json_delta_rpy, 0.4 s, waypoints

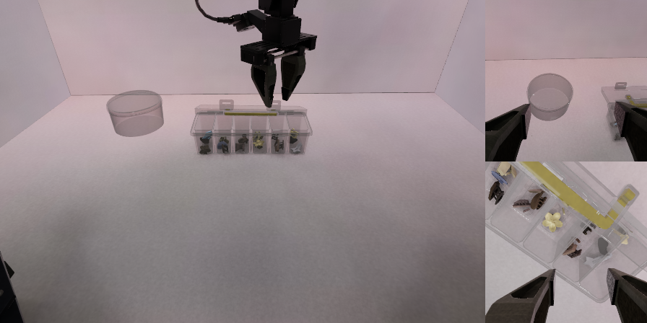R 416 -52 121, -1 -1 -100, 66 -75 0, 40. L 270 268 335, 90 -12 -42, -9 -99 10, 69. Camera -101 11 337, 81 1 -59, 1 -100 -1

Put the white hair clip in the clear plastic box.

{"right": {"position": {"x": -1.6, "y": 28.4, "z": 21.3}, "rotation": {"roll": 0.1, "pitch": -0.2, "yaw": 19.6}, "grip": 0.72}, "left": {"position": {"x": 0.0, "y": 0.1, "z": 0.0}, "rotation": {"roll": 0.1, "pitch": 0.0, "yaw": 0.0}}}
